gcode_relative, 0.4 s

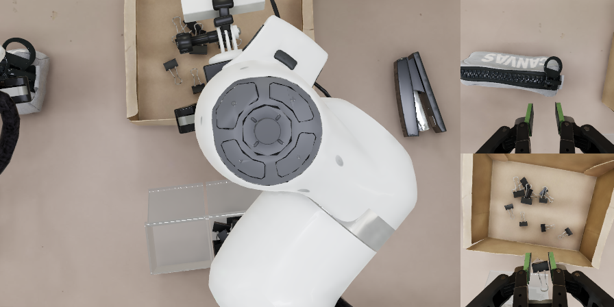R 443 -21 115, 17 4 -99, 22 -97 -1, 25. L 451 264 130, 17 3 -99, 14 -99 -1, 36. Camera 362 -8 805, 3 -1 -100, 0 -100 1

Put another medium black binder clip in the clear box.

T1 G91 G1 X-107.8 Y-20.9 Z-27.5 A2.8 B-13.0 C-12.8 S0.4
T2 G91 G1 X28.9 Y-114.9 Z-4.2 A1.5 B3.6 C-3.9 S36.8
